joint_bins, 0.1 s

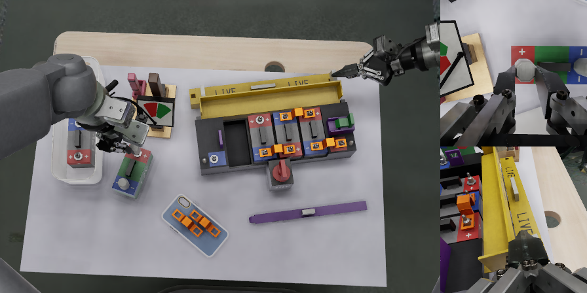R joints -164 -57 87 28 86 30 -84, 586 -190 103, -6 85 -52, 100 7 -1, 0. L joints 117 48 -54 -101 -45 0 43, 404 237 106, -8 -24 -97, -96 30 0, 19. Camera 108 43 1230, 26 1 -97, 4 -100 0

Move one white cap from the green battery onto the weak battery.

128 128 128 128 128 128 128 0 125 126 129 129 127 128 132 0
